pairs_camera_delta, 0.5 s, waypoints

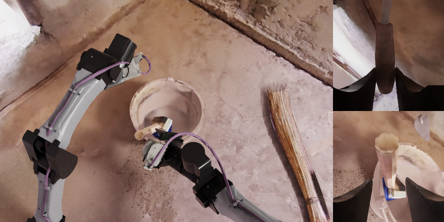R -38 83 888, -77 -45 46, 43 -89 -15, 50. L -237 -98 938, -34 -7 94, 33 92 19, 28. Camera 1039, 0 -45 -89

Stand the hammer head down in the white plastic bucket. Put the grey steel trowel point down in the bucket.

R: position x=+79 y=+12 z=+7 rotation rx=-5.6 ry=-8.0 rz=+2.4 grip=-46 | L: position x=+39 y=-15 z=-28 rotation rx=-0.2 ry=+3.6 rz=+15.8 grip=-28
